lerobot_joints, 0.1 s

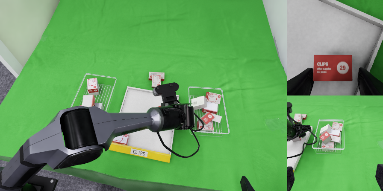R joints 3 0 -29 4 64 -5, 103 -284 267, 85 13 -51, 14 -99 0, 100. L joints -59 139 -106 33 61 -99, 337 -68 47, 45 17 -88, 36 -93 1, 53. Camera 12 -38 689, 51 8 -85, 15 -99 0
{"right_j1.pos": 3.5, "right_j2.pos": 0.2, "right_j3.pos": -29.5, "right_j4.pos": 3.9, "right_j5.pos": 64.4, "right_j6.pos": -5.3, "right_grip.pos": 100, "left_j1.pos": -58.6, "left_j2.pos": 138.7, "left_j3.pos": -106.5, "left_j4.pos": 33.1, "left_j5.pos": 60.8, "left_j6.pos": -98.9, "left_grip.pos": 53}

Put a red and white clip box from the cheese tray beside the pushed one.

{"right_j1.pos": 3.5, "right_j2.pos": 0.2, "right_j3.pos": -29.5, "right_j4.pos": 3.9, "right_j5.pos": 64.4, "right_j6.pos": -5.3, "right_grip.pos": 100, "left_j1.pos": -58.3, "left_j2.pos": 138.9, "left_j3.pos": -105.5, "left_j4.pos": 33.4, "left_j5.pos": 59.1, "left_j6.pos": -99.2, "left_grip.pos": 54}
